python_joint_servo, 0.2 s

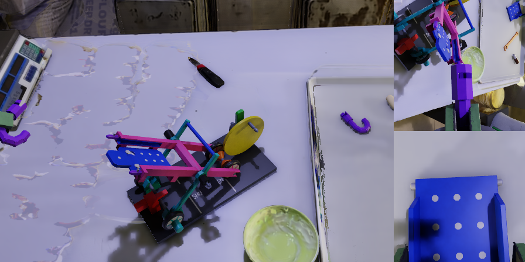R joints -57 69 57 -80 -40 106 -119, 633 -443 29, -20 32 -93, 84 54 0, 87. L joints 32 -35 10 -141 -39 91 36, 341 378 420, 30 -66 -69, 5 -71 71, 13. Camera -8 13 846, 62 13 -78, 9 -99 -9
right.servo_j([-0.989, 1.201, 1.003, -1.390, -0.695, 1.847, -2.085])
right.gripper.move(0.087)
left.servo_j([0.552, -0.619, 0.170, -2.464, -0.681, 1.584, 0.629])
left.gripper.move(0.013)

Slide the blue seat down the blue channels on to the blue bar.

right.gripper.move(0.047)
left.gripper.move(0.000)
